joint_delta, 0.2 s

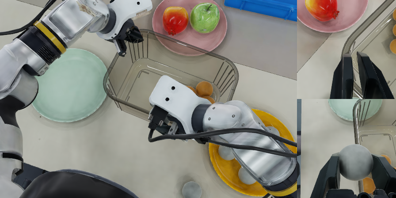R joints -67 -52 31 -29 62 74 35, 241 -1 163, 8 69 -72, 99 -13 -1, 34. L joints -83 45 -60 36 -50 52 -43, 414 97 122, 38 -46 -80, -75 -66 1, 7. Camera 68 -43 695, 35 12 -93, 33 -94 0

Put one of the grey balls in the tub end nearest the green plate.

R440534577619451466519489 L500500500500500500500493
